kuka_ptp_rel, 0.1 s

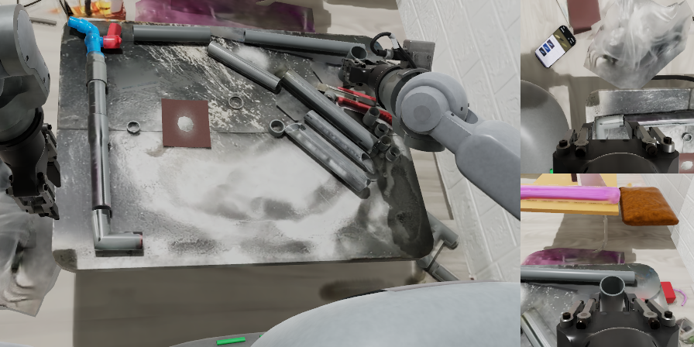R joints -22 47 -25 93 81 -26 45, 655 -228 41, 77 0 -64, 0 -100 0, 32. L joints -88 -39 144 -118 128 -17 -39, 343 267 126, 0 -20 -98, 100 0 0, 44. Camera -6 209 841, 46 -25 -85, -12 -97 22

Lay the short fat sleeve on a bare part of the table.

R: PTP_REL {A1 1.62, A2 1.55, A3 1.42, A4 0.85, A5 4.05, A6 -2.73, A7 5.57}
R: GRIP(19.1)
L: GRIP(45.1)
